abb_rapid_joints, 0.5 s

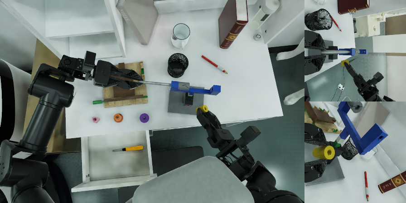R joints 47 -44 14 -136 -63 -9 -22, 322 -176 128, 86 25 -45, -8 -80 -60, 30. L joints -39 42 -39 -85 31 7 -79, 438 62 230, -20 -92 -34, -98 21 0, 9. Camera 201 41 1003, 20 -2 -98, -10 -99 0
T_ROB_R: MoveAbsJ [46.8,-43.8,14.1,-136.3,-62.6,-9.3,-21.6], vmax, fine, tool0;
T_ROB_R: g_MoveTo 29.7;
T_ROB_L: MoveAbsJ [-38.8,41.7,-39.4,-84.8,31.0,6.7,-78.8], vmax, fine, tool0;
T_ROB_L: g_MoveTo 9.5;

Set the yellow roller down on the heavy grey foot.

T_ROB_R: MoveAbsJ [43.0,-46.9,17.1,-129.2,-44.7,-7.0,-20.5], vmax, fine, tool0;
T_ROB_R: g_MoveTo 0.0;
T_ROB_L: g_MoveTo 0.0;
